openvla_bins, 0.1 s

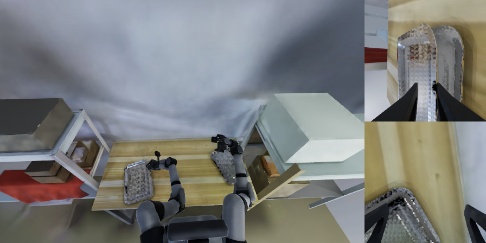R 274 188 1188, -45 30 84, 13 -91 40, 90. L -275 360 1168, -82 27 50, 57 44 69, 21. Camera 1164, 0 -68 -73

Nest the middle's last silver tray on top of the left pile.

128 128 128 128 128 128 254 130 131 133 129 129 127 61
